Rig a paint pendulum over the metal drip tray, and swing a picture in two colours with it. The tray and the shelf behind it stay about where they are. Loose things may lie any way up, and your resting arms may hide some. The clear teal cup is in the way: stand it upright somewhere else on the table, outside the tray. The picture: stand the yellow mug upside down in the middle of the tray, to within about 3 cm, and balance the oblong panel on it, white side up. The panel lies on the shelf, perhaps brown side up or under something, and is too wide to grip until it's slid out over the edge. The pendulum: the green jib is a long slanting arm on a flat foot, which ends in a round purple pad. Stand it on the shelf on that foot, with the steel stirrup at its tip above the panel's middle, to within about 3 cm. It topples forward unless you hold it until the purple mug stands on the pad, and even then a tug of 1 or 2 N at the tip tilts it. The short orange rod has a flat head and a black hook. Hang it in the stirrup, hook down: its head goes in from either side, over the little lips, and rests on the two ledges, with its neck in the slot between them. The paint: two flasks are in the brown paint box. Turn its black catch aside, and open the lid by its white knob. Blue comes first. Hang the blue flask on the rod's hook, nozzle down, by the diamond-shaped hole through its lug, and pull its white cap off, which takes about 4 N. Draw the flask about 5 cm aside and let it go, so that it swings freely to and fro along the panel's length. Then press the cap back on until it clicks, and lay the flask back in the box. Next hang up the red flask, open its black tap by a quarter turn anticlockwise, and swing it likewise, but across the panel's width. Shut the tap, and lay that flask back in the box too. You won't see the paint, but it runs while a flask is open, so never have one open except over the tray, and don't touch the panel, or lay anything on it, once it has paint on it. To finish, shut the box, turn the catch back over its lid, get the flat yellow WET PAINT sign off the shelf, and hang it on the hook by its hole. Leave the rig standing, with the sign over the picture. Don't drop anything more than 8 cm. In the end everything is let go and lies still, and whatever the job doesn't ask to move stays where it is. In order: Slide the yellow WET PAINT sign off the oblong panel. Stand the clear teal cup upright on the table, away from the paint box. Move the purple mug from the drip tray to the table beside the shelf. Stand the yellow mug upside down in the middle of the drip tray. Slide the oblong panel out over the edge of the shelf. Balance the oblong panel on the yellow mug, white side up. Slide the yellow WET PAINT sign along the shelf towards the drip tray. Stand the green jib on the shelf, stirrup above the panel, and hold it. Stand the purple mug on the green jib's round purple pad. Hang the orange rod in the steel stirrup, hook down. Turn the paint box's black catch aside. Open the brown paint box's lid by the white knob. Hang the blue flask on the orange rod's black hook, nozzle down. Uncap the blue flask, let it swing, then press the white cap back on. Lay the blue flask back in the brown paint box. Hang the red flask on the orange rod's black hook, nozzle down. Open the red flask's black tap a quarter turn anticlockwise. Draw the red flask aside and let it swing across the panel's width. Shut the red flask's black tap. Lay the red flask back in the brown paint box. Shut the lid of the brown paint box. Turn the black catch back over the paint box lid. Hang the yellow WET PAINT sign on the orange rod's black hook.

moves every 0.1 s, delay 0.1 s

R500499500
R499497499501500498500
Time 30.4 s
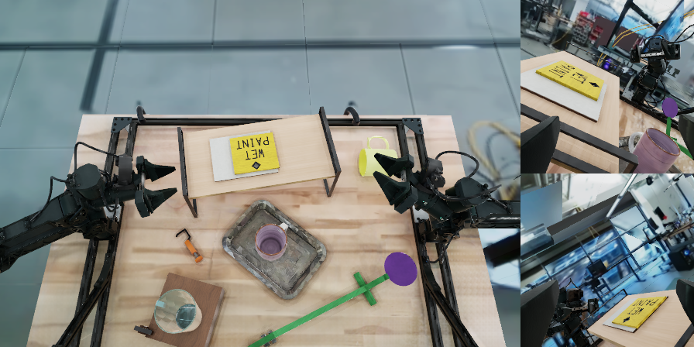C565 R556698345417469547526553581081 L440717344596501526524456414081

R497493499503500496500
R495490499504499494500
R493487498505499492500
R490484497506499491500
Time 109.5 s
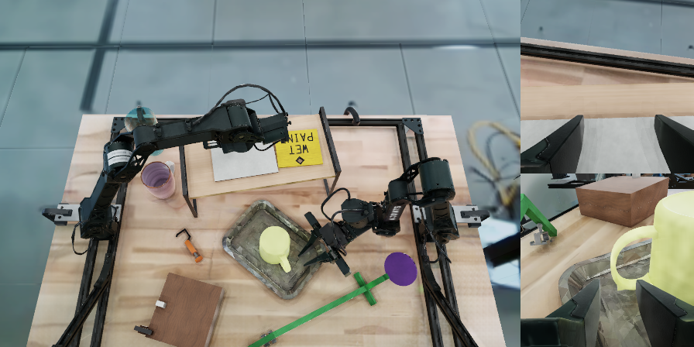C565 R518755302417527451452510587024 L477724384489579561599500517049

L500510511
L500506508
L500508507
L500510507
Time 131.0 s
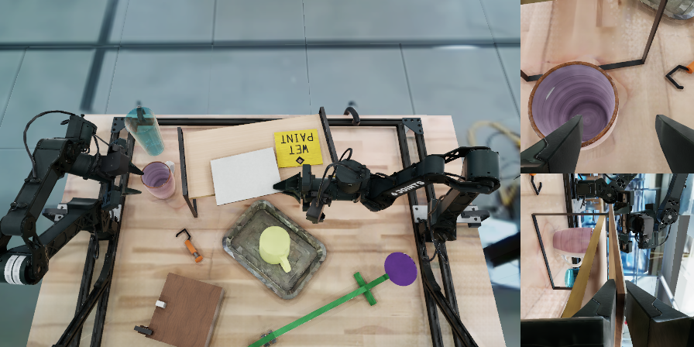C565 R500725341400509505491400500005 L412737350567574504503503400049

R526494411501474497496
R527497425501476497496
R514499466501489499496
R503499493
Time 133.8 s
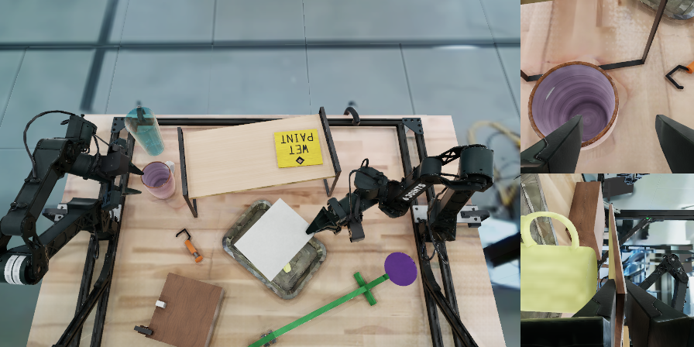C565 R520738316415512449490401494005 L412737350567574504503503400049

R500511500
R500509500
R500505500
hold
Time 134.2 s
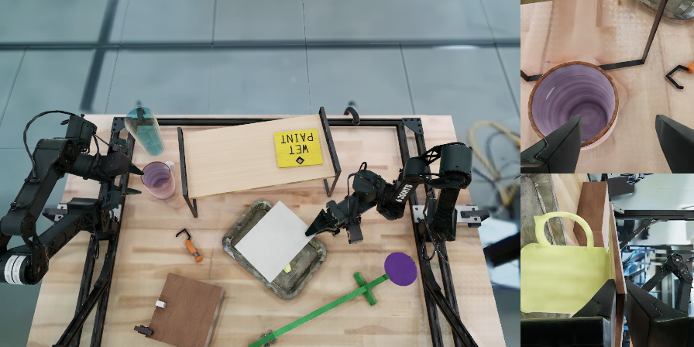C565 R520741316415512449490401493005 L412737350567574504503503400049

R500500500499500500540
R500500500500500500540
R501500500500500500531
R500500500500500500512
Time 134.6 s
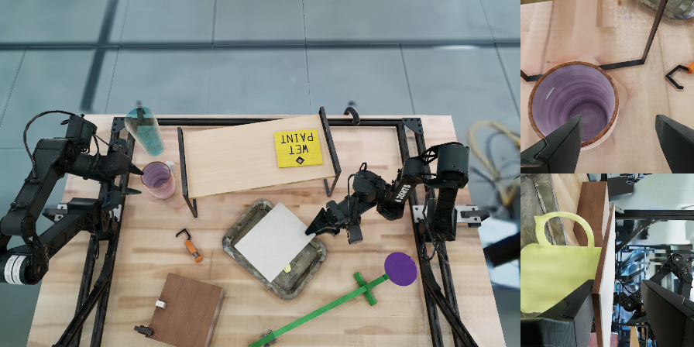C565 R520742316415512449490401494037 L412737350567574504503503400049

hold
hold
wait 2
R503500502
R506500503
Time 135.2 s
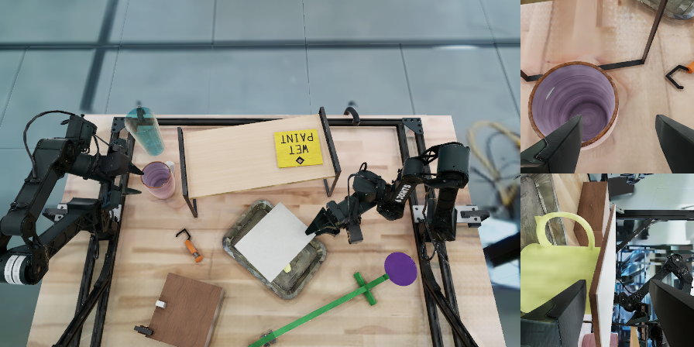C565 R520742316415512449490401494043 L412737350567574504503503400049

R508500505
R509500504
R508499505
R508500504
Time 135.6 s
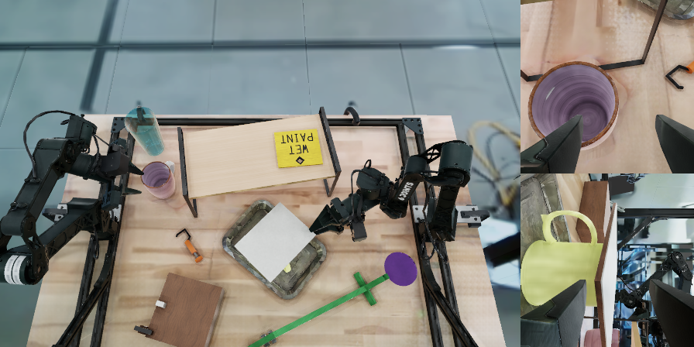C565 R523742318415512449490401494043 L412737350567574504503503400049

R505499502
R505500501
R504499502
R505500503
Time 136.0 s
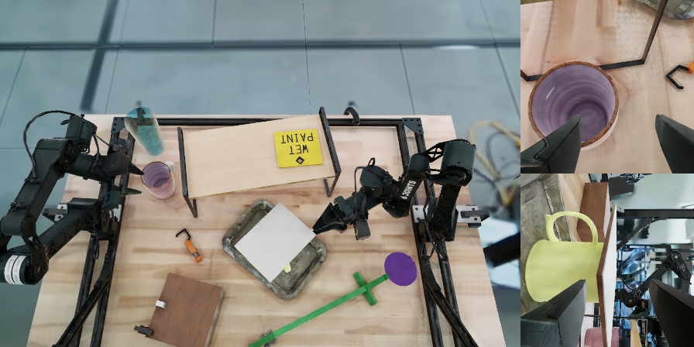C565 R525742319415512449490401494043 L412737350567574504503503400049

R505499503
R505499502
R504500502
R504500502
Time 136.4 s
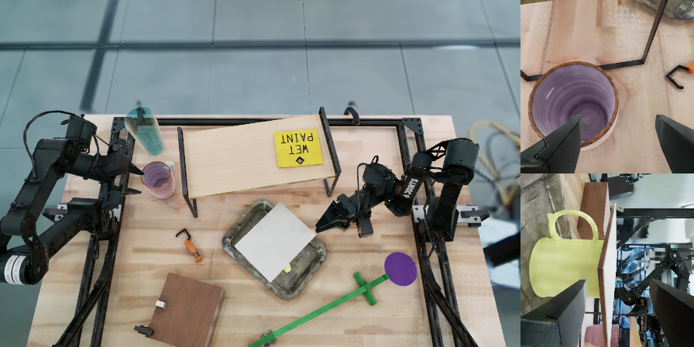C565 R527742320415512449490401494043 L412737350567574504503503400049

R504500501
R504500501
R504500502
R504500502
